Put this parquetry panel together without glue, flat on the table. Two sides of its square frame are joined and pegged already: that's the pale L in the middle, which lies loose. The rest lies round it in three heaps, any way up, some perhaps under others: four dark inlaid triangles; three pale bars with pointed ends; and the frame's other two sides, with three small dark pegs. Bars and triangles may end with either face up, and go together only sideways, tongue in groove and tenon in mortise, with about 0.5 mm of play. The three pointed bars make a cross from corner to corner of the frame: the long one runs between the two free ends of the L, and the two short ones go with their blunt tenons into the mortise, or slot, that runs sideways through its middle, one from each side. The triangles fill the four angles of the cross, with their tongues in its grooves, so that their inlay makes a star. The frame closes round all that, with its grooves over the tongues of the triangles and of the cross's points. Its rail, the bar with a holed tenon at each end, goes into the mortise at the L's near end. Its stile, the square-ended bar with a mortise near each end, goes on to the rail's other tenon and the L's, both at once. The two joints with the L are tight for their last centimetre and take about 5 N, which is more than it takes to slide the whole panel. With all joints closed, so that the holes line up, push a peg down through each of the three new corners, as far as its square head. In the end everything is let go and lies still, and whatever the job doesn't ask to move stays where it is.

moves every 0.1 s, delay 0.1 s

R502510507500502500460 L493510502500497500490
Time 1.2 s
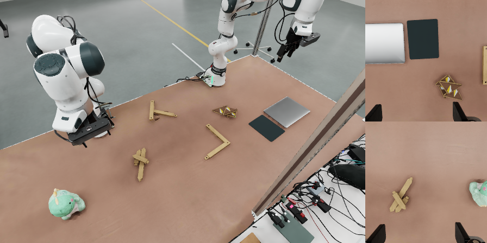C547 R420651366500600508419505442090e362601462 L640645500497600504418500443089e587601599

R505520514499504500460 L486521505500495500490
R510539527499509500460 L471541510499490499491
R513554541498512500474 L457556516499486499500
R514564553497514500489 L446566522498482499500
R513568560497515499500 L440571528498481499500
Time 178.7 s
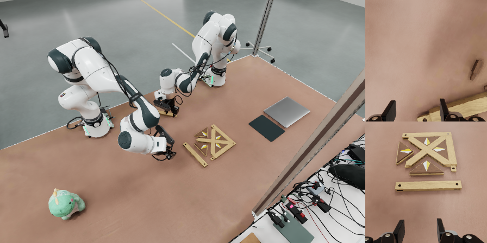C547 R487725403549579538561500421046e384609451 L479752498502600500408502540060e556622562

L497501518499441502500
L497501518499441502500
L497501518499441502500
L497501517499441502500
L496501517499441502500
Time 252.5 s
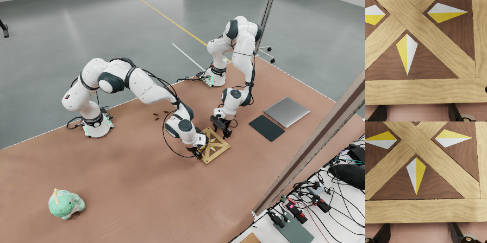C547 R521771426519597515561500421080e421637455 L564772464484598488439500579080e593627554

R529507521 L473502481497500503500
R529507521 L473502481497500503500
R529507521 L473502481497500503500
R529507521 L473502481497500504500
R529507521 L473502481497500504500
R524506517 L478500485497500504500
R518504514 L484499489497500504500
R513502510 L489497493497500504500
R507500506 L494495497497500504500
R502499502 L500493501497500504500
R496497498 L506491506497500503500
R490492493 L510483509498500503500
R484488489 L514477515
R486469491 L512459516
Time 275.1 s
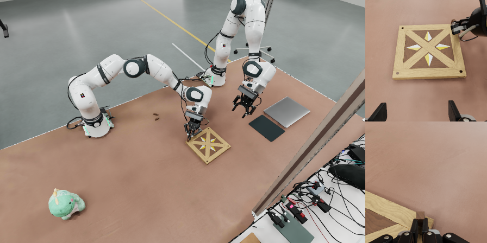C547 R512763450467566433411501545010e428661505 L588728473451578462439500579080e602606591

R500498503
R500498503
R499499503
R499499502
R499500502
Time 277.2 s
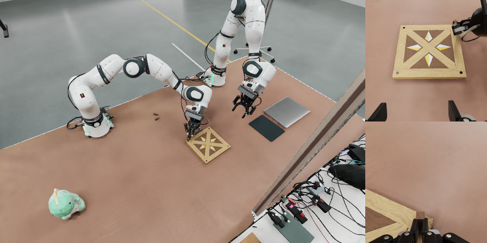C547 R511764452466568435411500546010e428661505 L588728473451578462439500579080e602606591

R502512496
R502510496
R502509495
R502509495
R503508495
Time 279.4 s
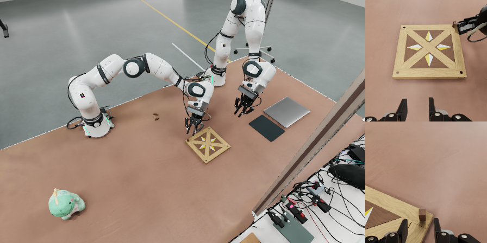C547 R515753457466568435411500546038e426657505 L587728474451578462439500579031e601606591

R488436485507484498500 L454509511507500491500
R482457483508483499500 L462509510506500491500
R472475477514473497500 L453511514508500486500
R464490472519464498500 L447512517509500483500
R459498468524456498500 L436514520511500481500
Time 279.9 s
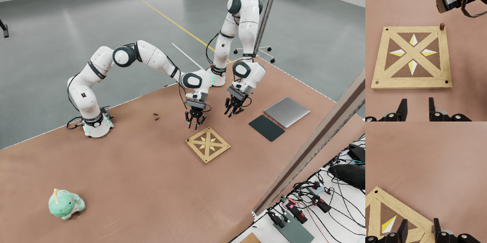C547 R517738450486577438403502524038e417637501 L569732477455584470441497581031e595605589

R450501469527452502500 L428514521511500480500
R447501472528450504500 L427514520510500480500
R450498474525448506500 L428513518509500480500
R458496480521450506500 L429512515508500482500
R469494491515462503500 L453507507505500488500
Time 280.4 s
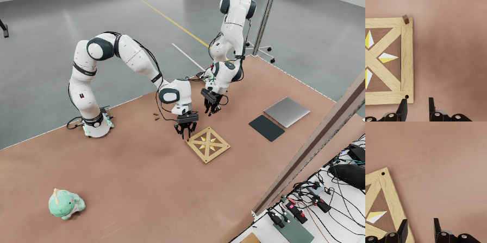C547 R504740433511593465406497465038e402616484 L538738487478596485442499581031e584605585

R474493492511462503500 L449507506506500490500
R482494500506470501500 L470506500505500494500
R481495496505467502500 L456510502507500492500
R484495497504472501500 L467509500506501495500
R480492490503467500500 L450512503508501492500
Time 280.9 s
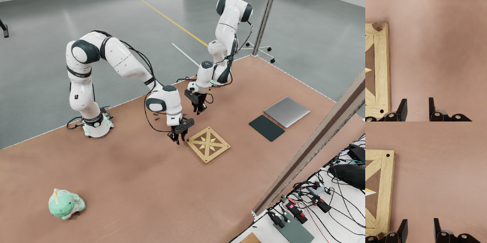C547 R497739427517596480428498431038e395610472 L521740491489599491442501582031e579607579

R483491492502472499500 L463510500506501494500
R479488489501468498500 L449512503507501491500
R481488493501473498500 L463510500505500494500
R480486491500469496500 L450512503507500491500
R482486494500473495500 L464510500505500493500
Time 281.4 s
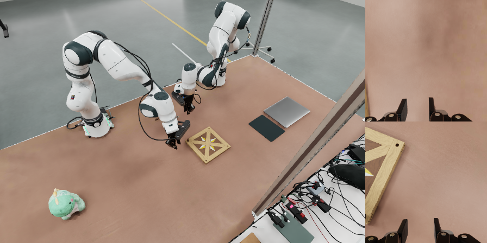C547 R493738419522597489456499410038e391608467 L505742495499600499443500583031e574612570

R481486491499470493500 L450513503507501491500
R482486492498473494500 L463512500505501493500
R481485491498471492500 L449515502507501490500
R482484492498473491500 L463513499505500492500
R481483490499470490500 L449515502507501490500
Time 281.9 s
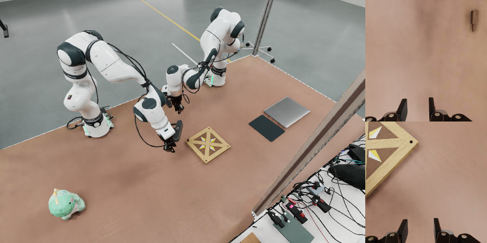C547 R488736412532595498488502401038e386607463 L490745498509599506444500583031e565620561

R481483490498472490500 L462513500505501493500
R480482489500471489500 L449516503506501490500
R483482493501474489500 L462514500504500492500
R482479490503469486500 L448516503506501489500
R487480493502474488500 L461514500504501492500
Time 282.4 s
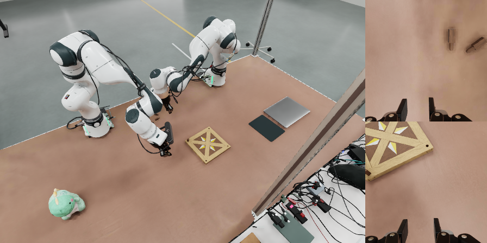C547 R482732406543589512523502403038e382605460 L474748502519597514445499584031e552633554

R487478489503472486500 L454515501505501491500
R486478486505470486500 L450516503506501490500
R488481488505473487500 L455515502505501490500
R491486487504479490500 L458515501504500492500
R497495492502487494500 L472514499502500494500
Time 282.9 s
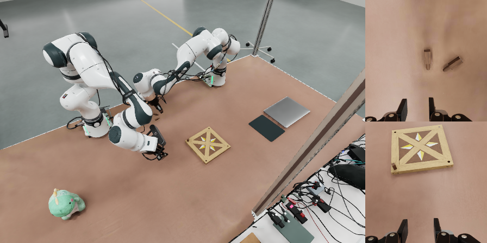C547 R476725400550580533554501416038e379605456 L459750505529594520446499584031e537648552

R502501499500492497500 L485511496501500496500
R504504503500495499500 L494507495
R503503505500496500500 L498503495
R502501504500497500500 L499501497
R501500504 L499501499
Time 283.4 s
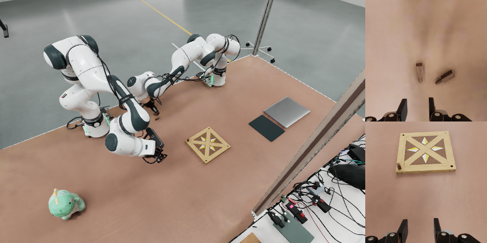C547 R476725399550579537558501419038e381606453 L455752504530593522445498583031e530657553

R500500503 L498503500
R500501502 L498504501
L499504500
L500502500
hold
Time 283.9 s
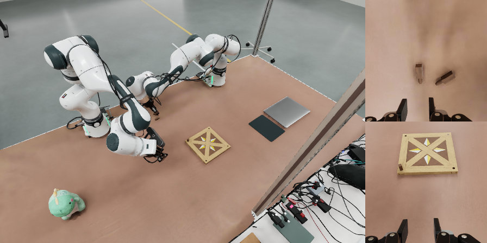C547 R477725400549579537559501420038e381606453 L455753505532592521446500584031e529658553

L501499498
L501498499
hold
hold
hold
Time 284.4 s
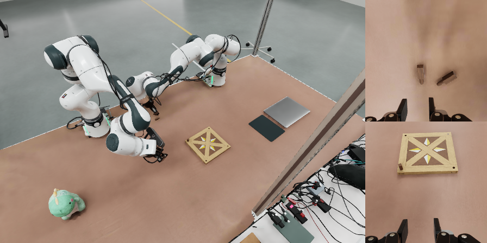C547 R477725399549579537559501419038e381607453 L455753504532592520446500584031e528659553

hold
L498512499500498501500
L495522498500497501500
L495523498500496501500
L493527497500496502500
L492525496499496502500
L491522496499497502500
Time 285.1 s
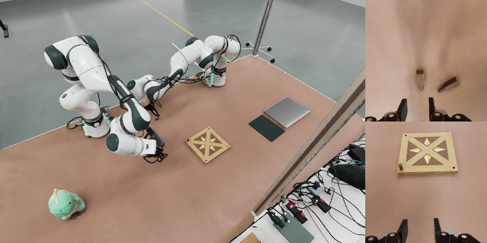C547 R477725399549579537559501420038e381607453 L455760504532592523445498584031e528662553

L491519497498497501500
L492512497498497501500
L492511497498498501500
L493510497497498501500
L493510497497498501500
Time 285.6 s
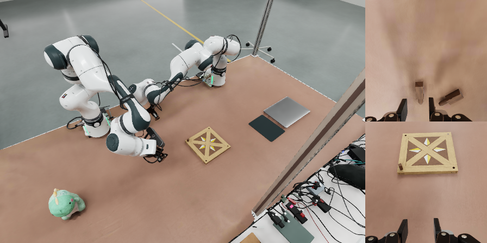C547 R477725399549579537559501420038e381607453 L455765504531592524444497583031e527666552

L494511498497498500500
L494512498
L494511498
L494508497498498501500
L494505497498498501500
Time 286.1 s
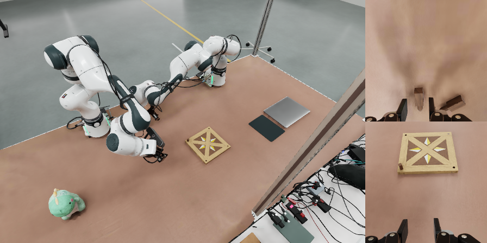C547 R477725399549579537560501420038e381607453 L454768504531592524444498583031e526668552

L494503496497498501500
L494502497497498501500
L494502497
L496502498
L498502499
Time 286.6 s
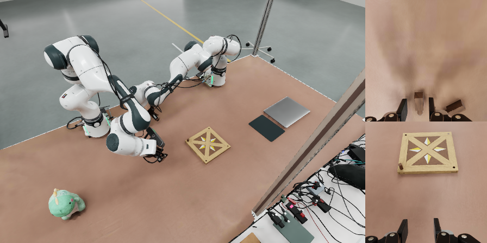C547 R477725399549579537560501420038e381607453 L453768503530593523443498582031e526668552

hold
hold
hold
hold
hold
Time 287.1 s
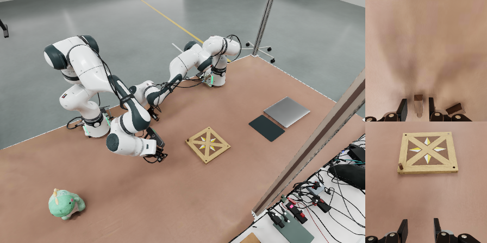C547 R477725399549579537560501420038e381607453 L453768503530593522443499582031e526668553

L500500501501500500468
L500500501501500500468
L500500501501500500469
L500500500501500500485
L500499500501500500490
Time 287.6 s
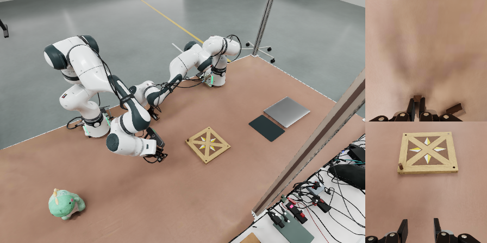C547 R477725399549579537560501420038e381607453 L453769503530593522443499582010e526668553

L500499500501500500490
L500487501501501500490
L500474502
L502454500500499500490
L505438498500498501490
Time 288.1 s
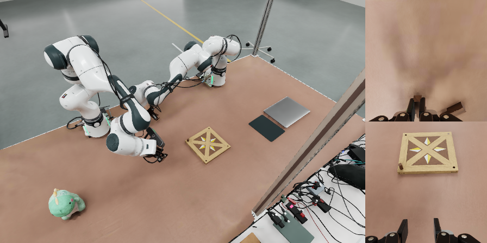C547 R477725399549579537560501420038e381607453 L453765502530593522442500581010e527666552

L519436484497487504490
L534441472495477508490
L553461459491465512490
L567480452489459514490
L575493453484455514490
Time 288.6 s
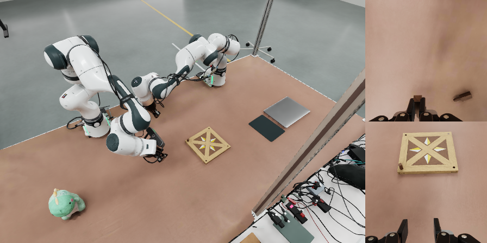C547 R477725399549579537560501420038e381607453 L460747484514598515421501562010e538652550

L577498458481454512490
L573499464476454509490
L570496467472455507490
L568494467468457502490
L567492465465459499490
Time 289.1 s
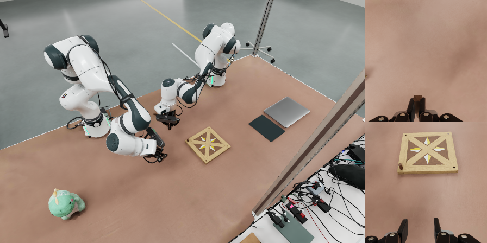C547 R477725399549579537559501420038e381607453 L484749458498599483400499507010e556635550

L562491467465462495490
L543490481475473496490
L539491480475474495490
L529491486482481496490
L538492476476477492490
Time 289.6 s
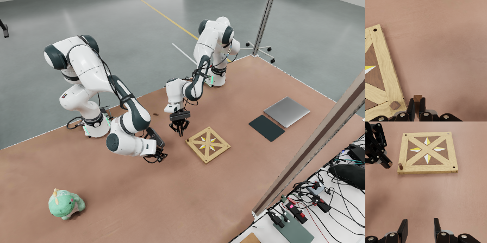C547 R477725399549579537559501420038e381607453 L500747446518585450405501468010e549630557

L546494467472473488490
L552496458467468481490
L549498452465467477490
L539511454469472477490
L531524456474477479490
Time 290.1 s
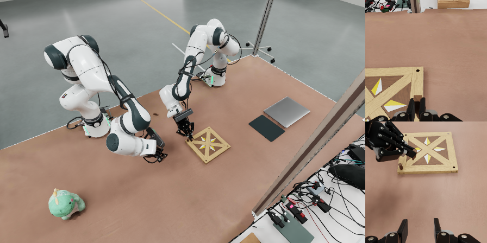C547 R477725399549579537559501420038e381607453 L517744434556554437425502434010e536641558

L522531467483486486490
L516532475490492492490
L513519484495496497490
L511504489497497499490
L511494493
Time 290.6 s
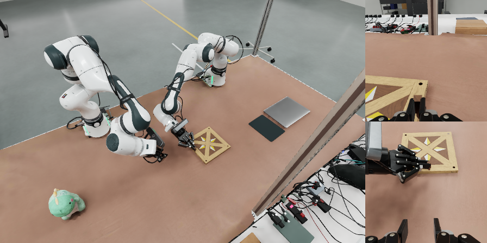C547 R477725399549579537559501420038e381607453 L520756427569537437432501427010e527663553

L512492496
L513495498
L514497500
L513499501
L509500502
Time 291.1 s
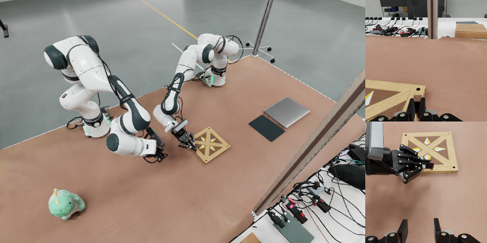C547 R477725399549579537559501420038e381607453 L522754425569536437433500426010e527664553

L505500504
L501500505
L500500505
L499501505
L499501504
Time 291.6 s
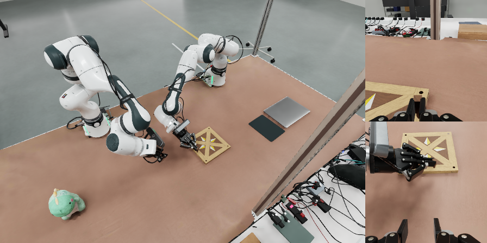C547 R477725399549579537559501420038e381607453 L524754425570536438434500425010e528663552

L498501503
L498501502
L498501501
hold
hold
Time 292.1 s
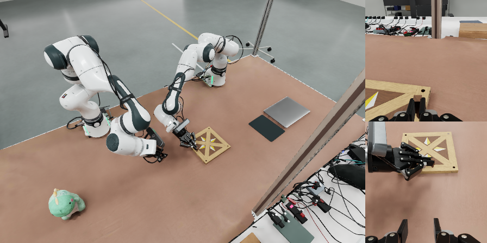C547 R477725399549579537559501420038e381607453 L523754426570537439434501425010e528662552

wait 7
L508502492
L516504485
L524505478
L529506472
L521506477
L517506476
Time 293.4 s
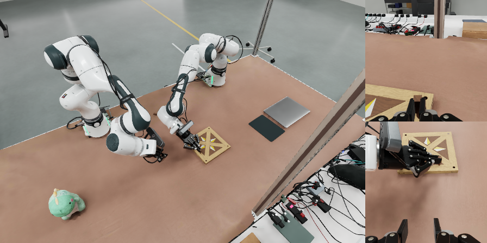C547 R477725399549579537559501420038e381607453 L531755421570539440435499424010e530663550

L512505477500503497490
L510505476499503497490
L506504479499503497490
L505505480499503496490
L504506482500503496490
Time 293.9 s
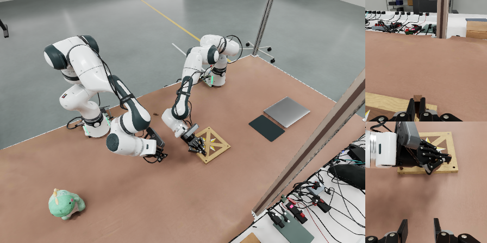C547 R477725399549579537559501420038e381607453 L536756417570539440436498423010e533665548

L503507483500503496490
L502506484500503496490
L500505485499503497490
L499503487499503497490
L498502488499503497490
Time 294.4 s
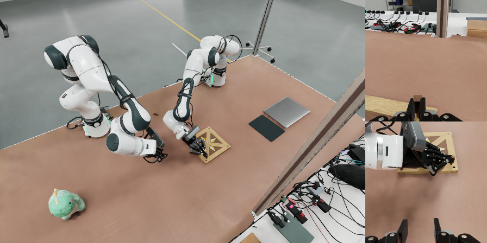C547 R477725399549579537559501420038e381607453 L538758415570539440435499424010e534667547

L498502489499503496490
L498502489499503496490
L498502489499503496490
L498502490499503497490
L498501492499502497490
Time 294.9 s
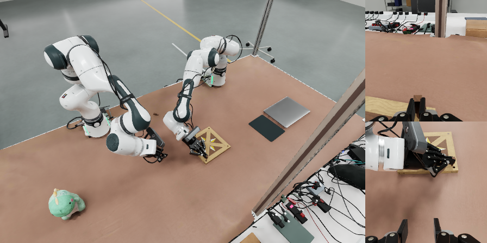C547 R477725399549579537559501420038e381607453 L538759414570538439434500425010e534669546

L499501495
L500502498
L501503500
L501503501
hold
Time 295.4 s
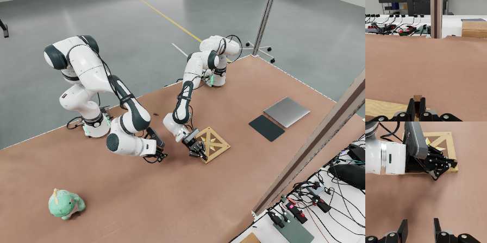C547 R477725399549579537559501420038e381607453 L537761412569537438433500426010e534672546

hold
L500498501
L500497501
L500497501
L501497502
L501498502
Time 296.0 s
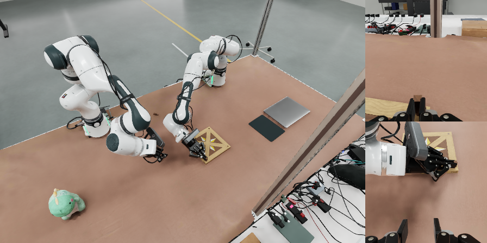C547 R477725399549579537559501420038e381607453 L537761412569536438433500426010e534673546

L500498502
L500499502
L500499502
hold
hold
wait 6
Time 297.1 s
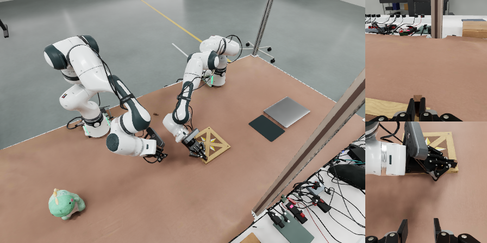C547 R477725399549579537559501420038e381607453 L537761412570536438434500425010e534673546

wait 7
L501504500
L501507500
L501509500
L501512499
L501514499
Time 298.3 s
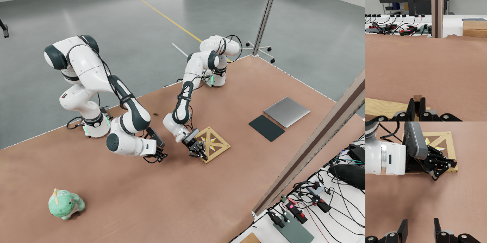C547 R477725399549579537559501420038e381607453 L538761413570536438434501425010e534673546

L501516498
L501515498
L500513497
L500512497
L499510496
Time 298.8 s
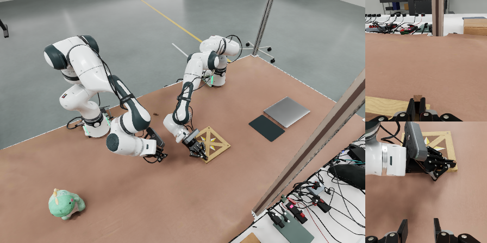C547 R477725399549579537559501420038e381607453 L538763413570536439434502425010e534673546

L499509496
L499509496
L499508496
L499508496
L499508496
L499508496499500502528
L499508496499500502528
L499508496499500502528
L499507496500500502517
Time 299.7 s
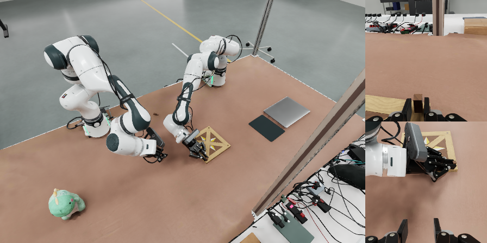C547 R477725399549579537559501420038e381607453 L538763413570536439434501425033e534674545

L495498502
L492491508
L489478513
L486465517
L481450524504507504500
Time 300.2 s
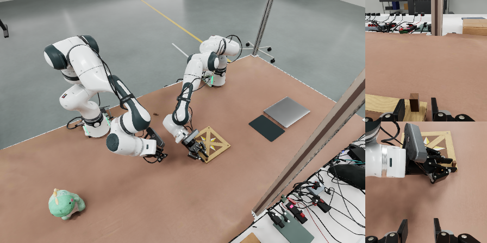C547 R477725399549579537559501420038e381607453 L536762413569537438433500426038e534670547

L478439532507514507500
L469450547515526511500
L465465564522535514500
L463480579529541514500
L463489587533544512500
